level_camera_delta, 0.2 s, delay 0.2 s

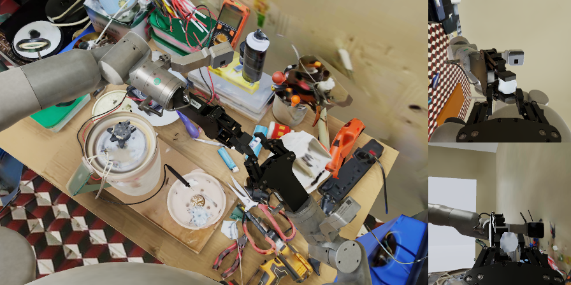R 70 582 259, -59 -56 58, 71 0 71, 24. L 45 581 268, 80 9 -59, 6 -100 -7, 32. Camera 937, 0 91 42, 100 0 0

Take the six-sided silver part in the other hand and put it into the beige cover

R514506484477502492493 L479538526516500512501
